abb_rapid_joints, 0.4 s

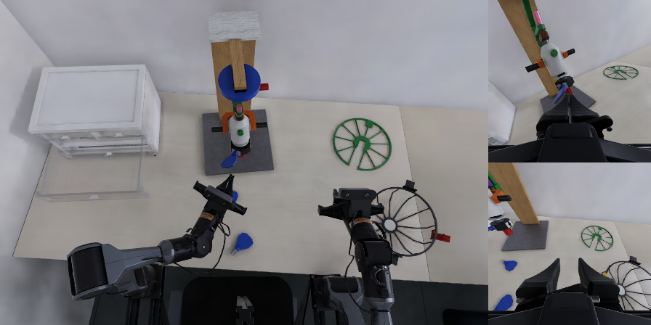R joints -4 43 -43 1 43 -2, 243 -278 282, 78 4 -62, 8 -100 3, 31. L joints -70 84 -34 -67 -52 57, 281 38 236, 92 -33 -22, -37 -90 -24, 0. Camera -6 -3 1088, 37 0 -93, 6 -100 2
T_ROB_R: MoveAbsJ [-3.8,43.3,-43.2,0.9,42.8,-1.7], vmax, fine, tool0;
T_ROB_R: g_MoveTo 31.2;
T_ROB_L: MoveAbsJ [-70.3,83.6,-34.5,-66.7,-51.5,57.0], vmax, fine, tool0;
T_ROB_L: g_MoveTo 0.0;

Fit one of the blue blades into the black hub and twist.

T_ROB_R: g_MoveTo 31.1;
T_ROB_L: MoveAbsJ [-72.8,92.3,-45.8,-77.9,-57.3,46.8], vmax, fine, tool0;
